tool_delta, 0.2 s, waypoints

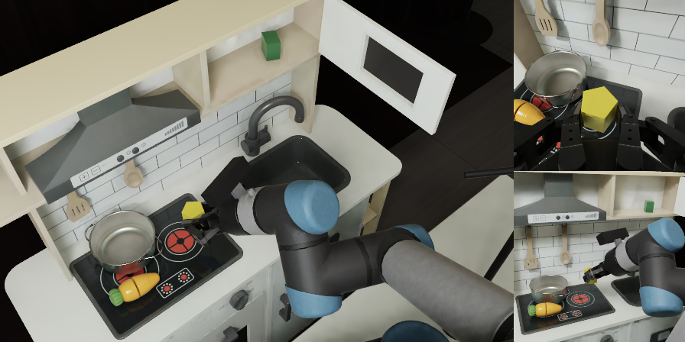R -105 812 568, -65 65 39, 53 2 85, 35. Camera 914, 0 77 64, 100 0 0

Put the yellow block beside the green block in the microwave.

R495491467483497516465
